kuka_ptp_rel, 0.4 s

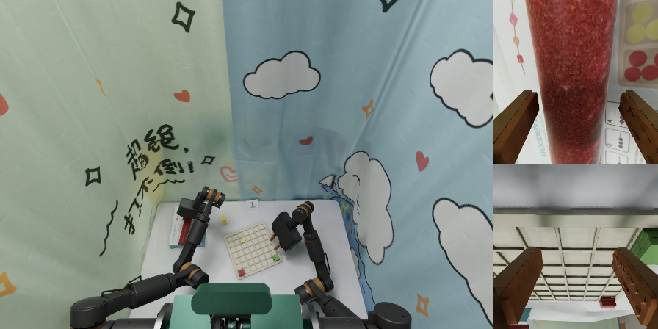R joints 134 -110 75 84 31 -125 -66, 399 -145 38, -17 45 -88, -93 -36 0, 40. L joints -124 -126 106 -73 48 122 -8, 515 270 65, 4 42 -91, -6 -91 -42, 46. Camera -71 -40 1174, 64 2 -76, 0 -100 -2

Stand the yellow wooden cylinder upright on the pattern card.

R: GRIP(39.2)
L: PTP_REL {A1 -0.37, A2 -0.32, A3 0.13, A4 -0.03, A5 0.12, A6 0.65, A7 0.04}
L: GRIP(45.4)
